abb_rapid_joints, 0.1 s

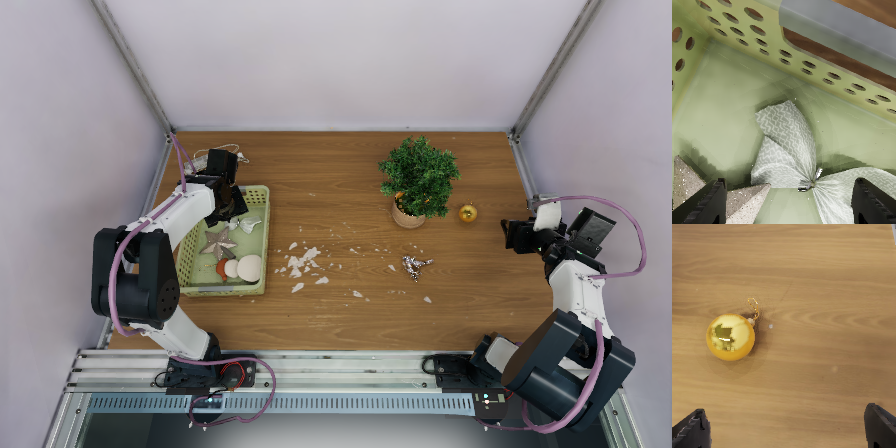R joints -36 67 38 -14 -33 -27, 309 -416 136, 81 8 -59, 9 -100 -1, 63. L joints -6 96 65 -37 -15 -30, 382 311 80, 39 22 -89, 46 -89 -2, 52. Camera -112 19 849, 51 0 -86, 0 -100 0
T_ROB_R: MoveAbsJ [-35.9,67.2,37.5,-14.2,-32.6,-26.7], vmax, fine, tool0;
T_ROB_R: g_MoveTo 63.5;
T_ROB_L: MoveAbsJ [-5.8,96.2,65.2,-36.6,-15.3,-29.9], vmax, fine, tool0;
T_ROB_L: g_MoveTo 52.2;

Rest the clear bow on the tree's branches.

T_ROB_R: g_MoveTo 64.3;
T_ROB_L: MoveAbsJ [-3.8,100.3,62.0,-30.0,-11.6,-24.9], vmax, fine, tool0;
T_ROB_L: g_MoveTo 52.4;
